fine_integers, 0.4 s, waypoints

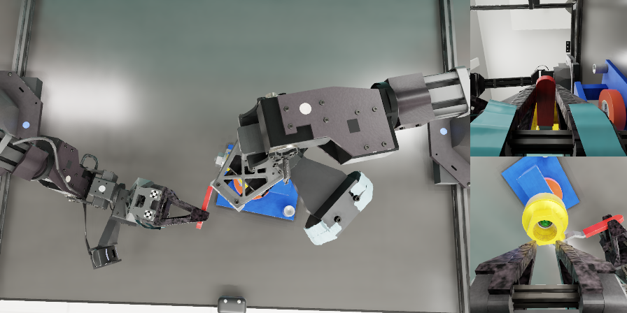R -98 -39 235, -1 -2 -100, -75 67 -1, 21. L -171 52 129, -24 -97 -1, 2 0 -100, 18. Camera -194 5 811, 18 -1 -98, 3 -100 1
-9850,-3872,23534,12799,-28538,193,2119,-17122,5229,12944,-2772,-21057,21003,1806

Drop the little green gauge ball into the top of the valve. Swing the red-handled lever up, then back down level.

-16861,-6395,23412,9018,-32089,-400,2058,-17124,5228,12948,-2799,-21072,21011,664
